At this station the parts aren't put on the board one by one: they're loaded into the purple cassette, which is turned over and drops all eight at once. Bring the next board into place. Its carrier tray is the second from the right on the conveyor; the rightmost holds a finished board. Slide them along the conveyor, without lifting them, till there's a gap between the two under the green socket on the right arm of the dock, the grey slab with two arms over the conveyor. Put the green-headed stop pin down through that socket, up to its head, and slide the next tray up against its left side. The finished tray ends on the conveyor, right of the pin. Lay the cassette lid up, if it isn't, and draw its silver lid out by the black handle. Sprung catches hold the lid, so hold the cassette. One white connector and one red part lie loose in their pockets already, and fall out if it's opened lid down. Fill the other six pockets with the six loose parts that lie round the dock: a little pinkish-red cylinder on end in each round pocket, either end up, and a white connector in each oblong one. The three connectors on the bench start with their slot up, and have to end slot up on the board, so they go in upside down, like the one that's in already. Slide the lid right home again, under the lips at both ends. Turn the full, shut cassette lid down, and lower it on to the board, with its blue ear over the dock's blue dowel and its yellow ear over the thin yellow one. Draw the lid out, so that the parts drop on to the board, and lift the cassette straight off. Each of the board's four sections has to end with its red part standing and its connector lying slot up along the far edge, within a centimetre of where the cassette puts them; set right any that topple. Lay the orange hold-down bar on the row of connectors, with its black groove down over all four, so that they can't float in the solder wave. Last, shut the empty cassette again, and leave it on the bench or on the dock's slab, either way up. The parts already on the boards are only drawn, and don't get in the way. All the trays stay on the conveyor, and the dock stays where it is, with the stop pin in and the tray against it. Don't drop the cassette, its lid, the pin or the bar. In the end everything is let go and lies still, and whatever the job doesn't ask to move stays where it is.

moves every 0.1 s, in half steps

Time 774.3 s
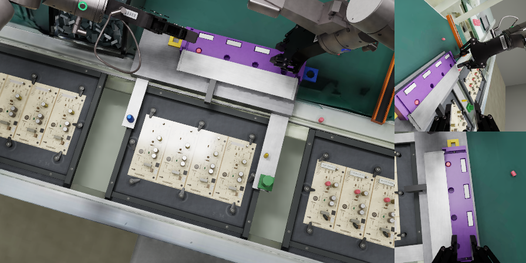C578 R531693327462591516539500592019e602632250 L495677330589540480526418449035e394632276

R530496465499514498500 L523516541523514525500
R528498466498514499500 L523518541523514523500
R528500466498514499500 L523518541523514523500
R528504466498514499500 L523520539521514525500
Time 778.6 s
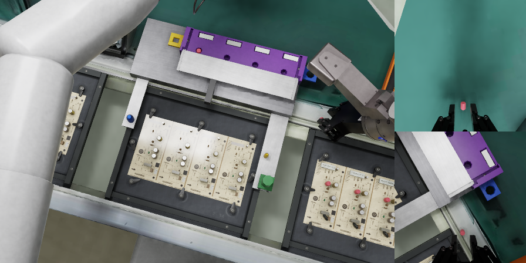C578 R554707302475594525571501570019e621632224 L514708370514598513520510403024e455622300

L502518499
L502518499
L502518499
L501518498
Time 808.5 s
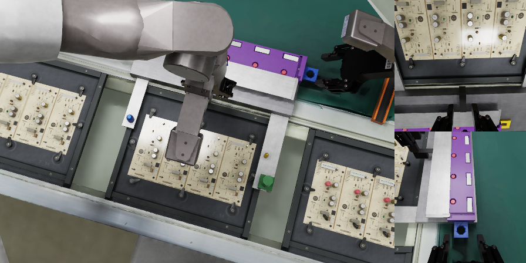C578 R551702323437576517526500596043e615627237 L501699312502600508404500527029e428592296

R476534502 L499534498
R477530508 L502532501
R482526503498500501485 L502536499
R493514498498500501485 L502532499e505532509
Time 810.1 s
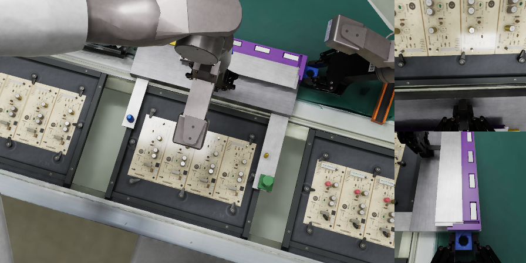C578 R548707324437576518527500596026e613630239 L502706317500600503404499526012e433599298

L511498526
L509498518
L509498516
L509498516
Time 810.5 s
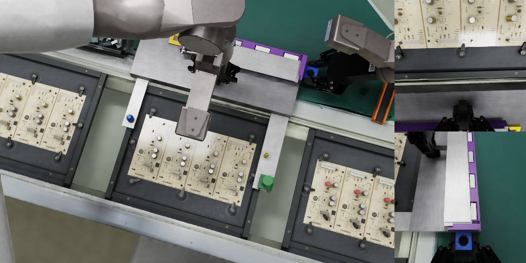C578 R548707324437576518527500596026e613630239 L503706320500600503404499526012e434599299

L509496518
L509496518
L510496520
L509498516e501512502
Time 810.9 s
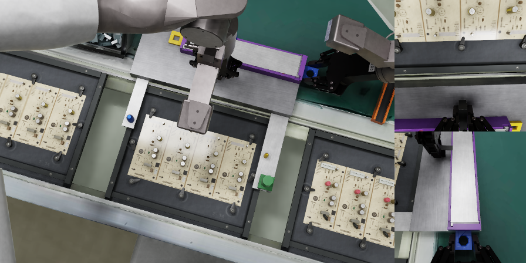C578 R548707324437576518527500596026e613630239 L503706323500600503404499527012e435600299

L507498511e499510502
L506498507
L504496507
L504496507
L504496507
L504496507
L504496507
L504496507
L504498507
L504498507
L503498505
L503496505
L503496505
R500502500499500498516 L503498505502500499516
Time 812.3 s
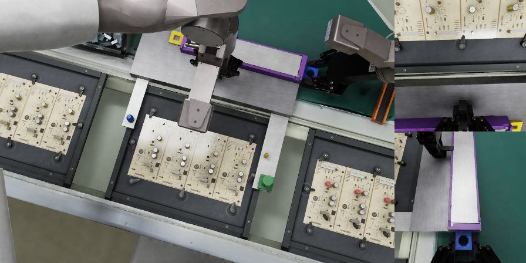C578 R548707324437576517527500596026e613630239 L504706323500600503404499527013e435601299

R500502500499500498516 L503498505502500499516
R500502500500500500514 L502498501499500498513
R501492510 L500502494
R501490512 L498502494
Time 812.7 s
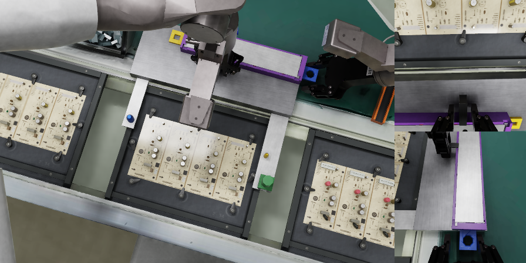C578 R547709322437576515525501597041e613630239 L504705325501600504403500526026e435600299

R504490514 L500502492
R504490514 L500502492
R509462512502504499506 L497472482496496499500
R515432510501504498506 L495440472493492498500
R485428523505502495521 L496446470493486496500
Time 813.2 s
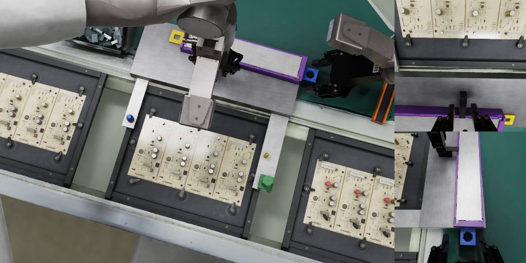C578 R548703321439578515527503596048e613628239 L504698322502600502402502521026e432598298

R453444533504502493518 L495472466490482494500
R434456530502500491512 L492490463488480493500
R432466533502500491509 L492490463488480493500
R429474536504502491507 L491488459488478493500
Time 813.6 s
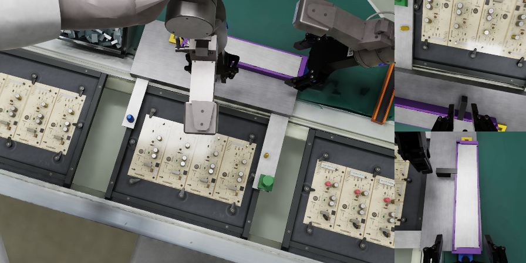C578 R537698325445582514527502596067e609625246 L503695316508600495400508504026e426596296

R433482535502502493505 L492488461488480493500
R434490532502500493500e453508541 L492490463488482495500
R436500533502502491500e449512541 L492490463488480495500e474490488
R435504528500502494500 L492490463490482494500e474488488
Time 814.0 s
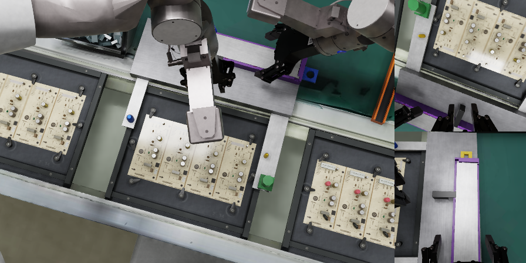C578 R523698329450586512527502596070e600626253 L502692310514598490402513488026e419596294

R457502524 L491496473493490496500
R484496519 L491496467490486494500
R502494514 L492494463488480495500
R504492514 L492492461488482495500
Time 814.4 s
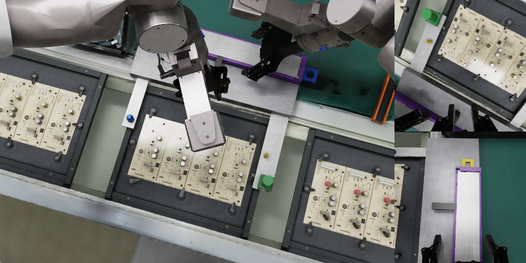C578 R519699330450586512526502596070e596626256 L501690305520597486404516475026e414595292

R504492514 L495496474493490496500
R504492514 L496496478493492498500
R504492514 L496496476493492498500
R504492514 L496496476493492498500
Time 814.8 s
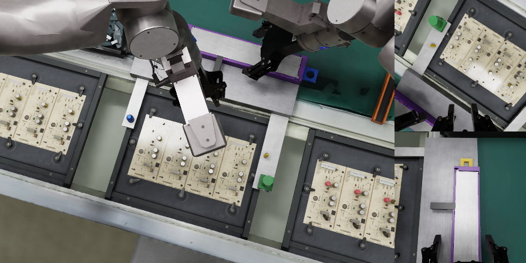C578 R520699331451586513527501596070e596626256 L500689302523596484407517467026e410596290

R501492510 L496496478493492496500
R500494506 L498496478495492495500
R501496502 L498496478495492497500
R501496502 L498498478493494498500
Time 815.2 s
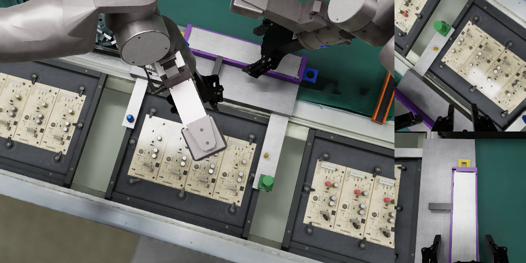C578 R520699331451586513527501596070e596626256 L499688299527595483410519461026e407596288

R501496502 L498500486
R501496502 L499502490
R501496502 L499502490
L499502490
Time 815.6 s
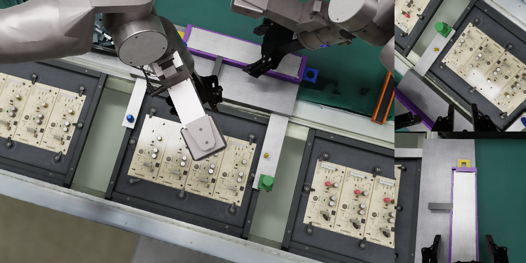C578 R520698332451586514527501596070e596626256 L499688299528595483410519460026e407596288

L499502490
L499502490
L499502490
L500502494
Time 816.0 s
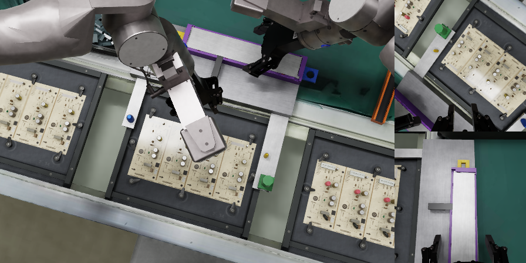C578 R520698332451586514527500596070e596626256 L499688298528594482410519460026e406597288

L499502496
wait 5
R491516505499502498500 L493490506489494490507
R482532509 L487478512478486481507
R476540504 L480474524475480478511
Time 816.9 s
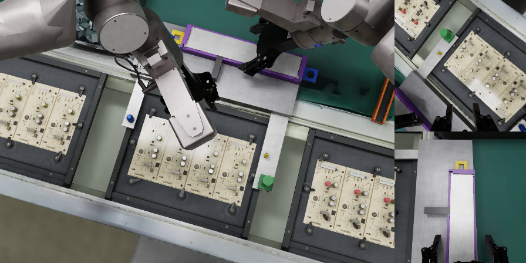C578 R518701333451586514529500596070e594627257 L498685299537589474414521453033e402599285

R482538501 L481472524475482478508
R490522501500500500460 L482472526473482476511
R496512499500500500460 L482472526473482476508
R500474500500500500460 L480476526475480478511
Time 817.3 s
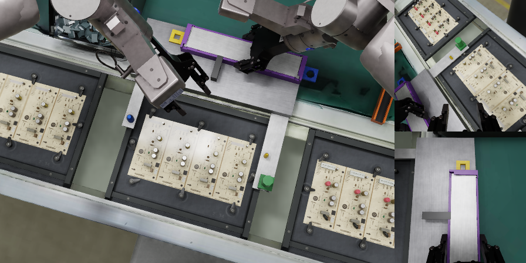C578 R516704333451586514529501596050e592629258 L495679302554575463425524439046e396603281

R500444500500500500460 L482474526475482478508
R499448502502500501460 L488486518486488487505
R495450503503500510460 L488488518486488487508
R495450497500500516490 L490476515478486481507
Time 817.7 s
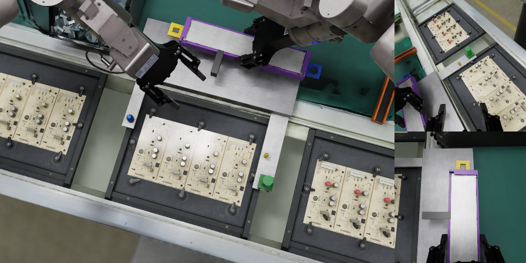C578 R516696333450585514529501596050e594626257 L493675305565564459432524431054e393606279

R494440500503502526490 L483478523476484480511
R493444498504504530490 L485478523476484480507
R492454494503506534490 L489480522476482480509
R492456492502504539490 L491480521476482480506
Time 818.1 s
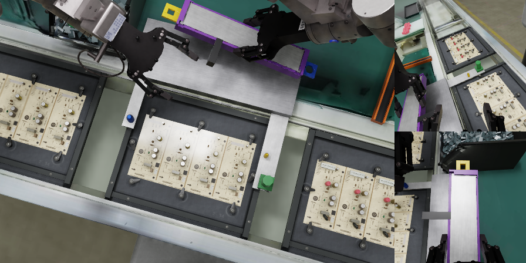C578 R514684332432571518531506595050e601629251 L490669309580543458446519418067e391610277

R492458492503504541490 L493482520476484480500
R492458494502506539490e519546464 L495484520476486480500
R492458492502506539490 L499486519478486481500
R489456490503504541490 L504486515478486481500
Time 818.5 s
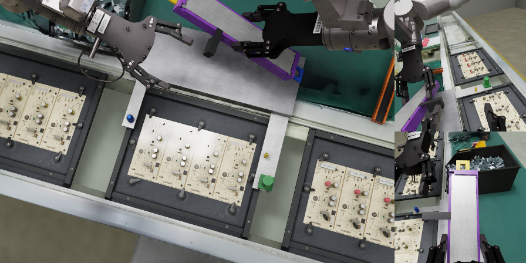C578 R513676331417552521532512594050e605636245 L490665312588526460456513411069e391613277

R491458490502504539490 L508486514478486481500
R491458490502504539490 L510488514479488483500
R492456492503504541490 L509488512479488483500
R492458492501504541490 L509486512478488481500
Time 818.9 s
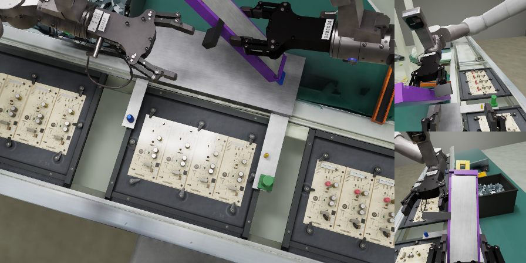C578 R511666329406524525530520593050e606644239 L492661316595505468468503405069e392616278

R494458491500506539490 L506486509478488481500
R494458493502506539490 L506486509479488483500
R494456491502504539490 L503484505479488483500
R491456490502504539490 L503482505478488481500
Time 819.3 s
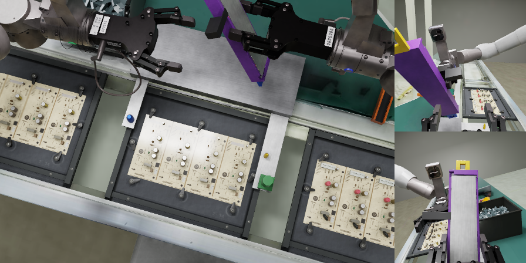C578 R510658328404498529527527592050e605651235 L493658318597488477476492403069e391619277

R492458492503504541490 L501480504478486481500
R489456490503504541490e470548481 L501480502478486481500
R489458490502504539490 L496480501478488481500
R494454491503506541490 L496480501478488481500
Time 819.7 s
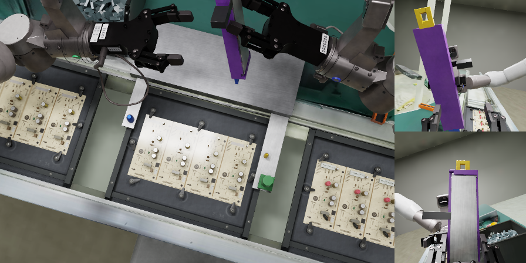C578 R509649327410472532522532592050e600659232 L492653319595472490484479404069e390622275

R491454490503504541490 L496478501479488483500e486518479
R491456488503504541490 L498478501478486481500e486518477
R491456490503504541490 L496476501478486479500
R494458491503504541490 L498478499478488481500
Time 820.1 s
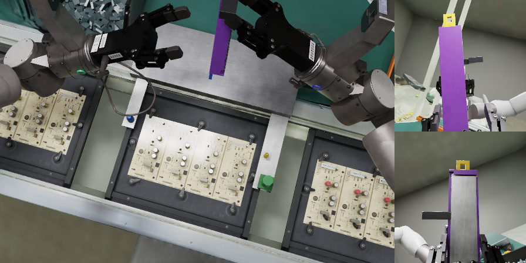C578 R507640325422447534516536592050e593665230 L492649319591459504489466407069e388625272

R494466493502504531490 L498486501487492491500
R495480495501502518490 L499496498
R499482496502502514490
R499480496502502514490
